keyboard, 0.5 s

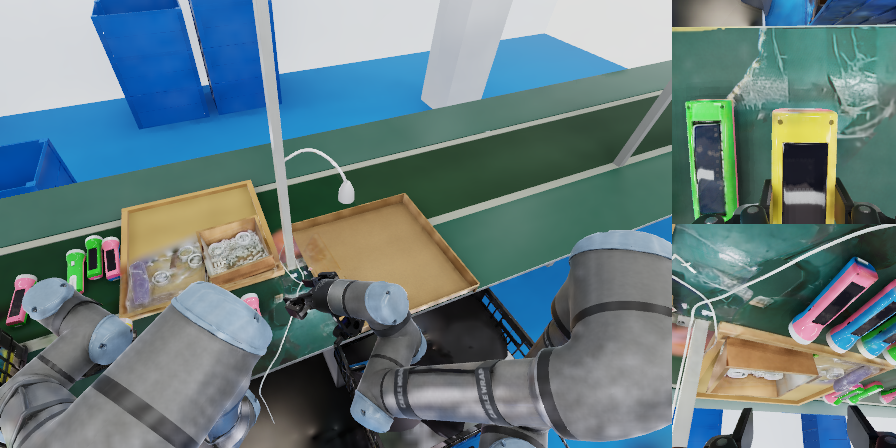R -89 755 496, -64 61 47, -62 -4 -79, 67. L -521 867 371, -3 100 6, -92 0 -38, 41. Camera 962, 1 72 70, 100 -1 0

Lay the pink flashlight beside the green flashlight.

R> x1 L> a2 f26 w1 x40
